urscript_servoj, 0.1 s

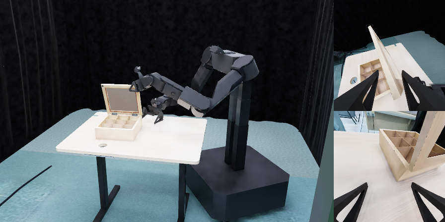R joints -21 20 28 -89 -20 16 34, 516 -89 43, 72 52 -46, 64 -75 15, 100. L joints 60 -9 -40 72 48 -12 -55, 618 -51 274, 54 -68 -49, -79 -62 -2, 53. Camera 1051 1677 776, -33 -88 -34, -94 35 0
servoj([-0.3585, 0.3520, 0.4912, -1.5456, -0.3475, 0.2733, 0.5857]) # right
rq_move(1) # right
servoj([1.0420, -0.1522, -0.6964, 1.2577, 0.8353, -0.2168, -0.9684]) # left
rq_move(120) # left

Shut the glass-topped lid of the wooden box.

rq_move(2) # right
servoj([1.0136, -0.1720, -0.6654, 1.2169, 0.8690, -0.1891, -0.9735]) # left
rq_move(122) # left
